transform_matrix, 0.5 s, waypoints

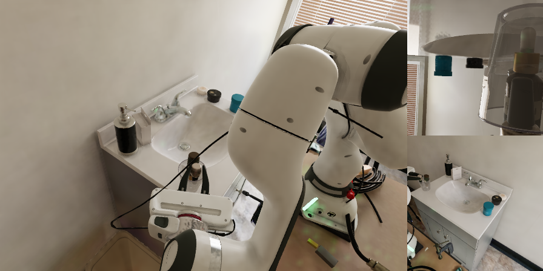R 345 261 157, 45 -89 0, 89 45 -3, 30. Camera 177 622 642, 31 -68 -66, -85 -51 13
matrix: -0.023 0.894 0.447 0.345 -0.014 0.446 -0.895 0.261 -1.000 -0.027 0.003 0.157; gripper: 0.030

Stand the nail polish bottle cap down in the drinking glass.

matrix: 0.005 0.895 0.445 0.349 -0.006 0.445 -0.895 0.268 -1.000 0.002 0.007 0.147; gripper: 0.000
